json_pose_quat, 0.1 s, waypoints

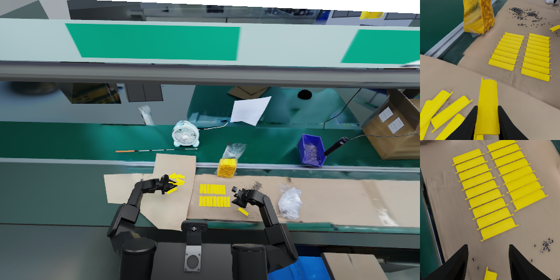R 402 -212 109, 26 58 -77, 92 -39 1, 41. L 500 179 106, 32 -85 -41, -94 -34 -1, 20. Camera -127 -50 1264, 67 0 -75, 1 -100 1
{"right": {"position": [0.402, -0.212, 0.109], "rotation": [0.181, -0.784, -0.520, -0.286], "gripper": 0.041}, "left": {"position": [0.500, 0.179, 0.106], "rotation": [0.307, 0.687, -0.484, 0.446], "gripper": 0.020}}

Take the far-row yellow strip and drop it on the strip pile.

{"right": {"position": [0.366, -0.286, 0.063], "rotation": [0.131, -0.839, -0.453, -0.273], "gripper": 0.042}, "left": {"position": [0.517, 0.226, 0.059], "rotation": [0.254, 0.746, -0.421, 0.450], "gripper": 0.000}}
